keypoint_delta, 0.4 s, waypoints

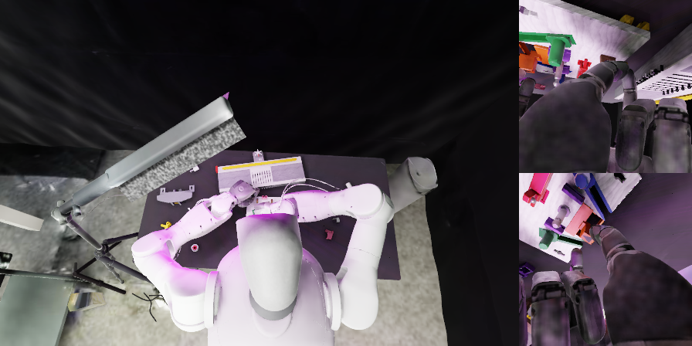R 12 1243 325, 0 97 24, 100 2 -6, 26, tips -44 -78 198, -43 -112 198, -26 -79 97, -5 -80 91, 14 -85 82. L -28 1264 435, 35 93 12, 39 -27 88, 0, tips -35 98 185, -37 105 187, -22 83 95, -3 85 90, 15 90 78. Camera 1301, -1 91 40, 100 1 0

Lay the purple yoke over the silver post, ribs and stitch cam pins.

R500499500496500501505500500t500499500i500500500 L413460509483511468480506468t500500500i500500500m500500500
